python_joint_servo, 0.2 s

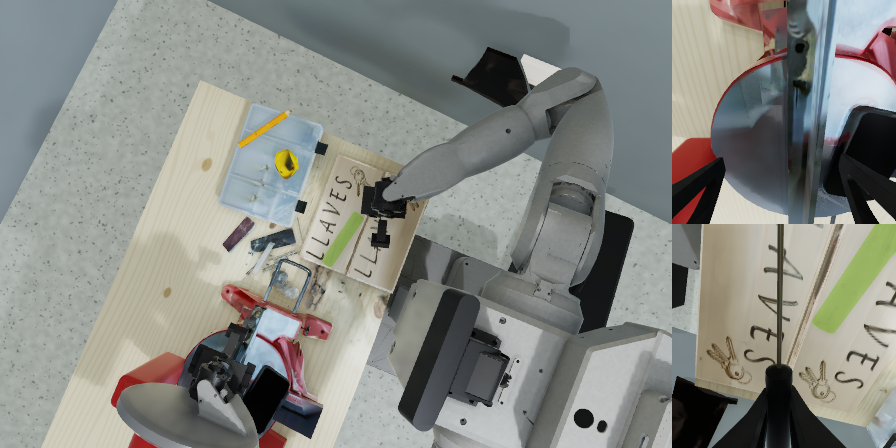R joints 12 -56 28 135 51 -35 90, 259 -222 119, -2 0 -100, 96 27 -2, 16. L joints 34 61 -54 -115 -28 46 85, 460 261 176, 4 3 -100, -100 2 -4, 89. Camera 318 -71 1494, 2 -5 -100, -93 -38 0
right.servo_j([0.206, -0.972, 0.485, 2.348, 0.898, -0.603, 1.579])
right.gripper.move(0.016)
left.servo_j([0.592, 1.064, -0.937, -2.011, -0.488, 0.805, 1.485])
left.gripper.move(0.089)

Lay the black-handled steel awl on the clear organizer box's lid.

right.servo_j([0.070, -0.970, 0.553, 2.306, 0.863, -0.551, 1.604])
right.gripper.move(0.000)
